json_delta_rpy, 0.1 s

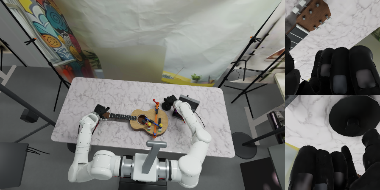R 616 -179 68, -11 49 -87, -98 -22 0, 37, tips 12 -130 211, 27 -164 199, 12 -122 113, 25 -126 115, 25 -115 98. L 427 377 175, -1 -11 -99, 100 -6 0, 56, tips -30 132 197, -19 197 201, -9 130 109, -4 126 98, 9 126 85. Camera -80 13 1416, 50 3 -87, 7 -100 0

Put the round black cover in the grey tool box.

{"right": {"position": {"x": 0.1, "y": 0.6, "z": -7.3}, "grip": 0.45}, "left": {"grip": 0.63}}
